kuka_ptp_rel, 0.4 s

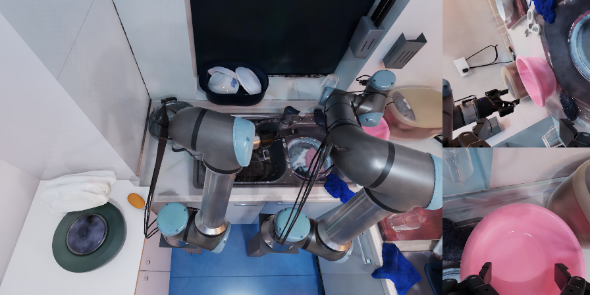R joints -110 -103 -104 -42 77 -187, 532 -608 147, 26 -33 -91, -29 -92 25, 81. L joints -105 -115 -137 56 37 -52, 375 -249 178, 34 -92 -17, 33 29 -90, 88. Camera -168 42 1004, 48 1 -87, 4 -100 1

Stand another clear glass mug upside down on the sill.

R: PTP_REL {A1 -9.94, A2 3.15, A3 -1.03, A4 -8.46, A5 3.49, A6 -18.06}
R: GRIP(81.1)
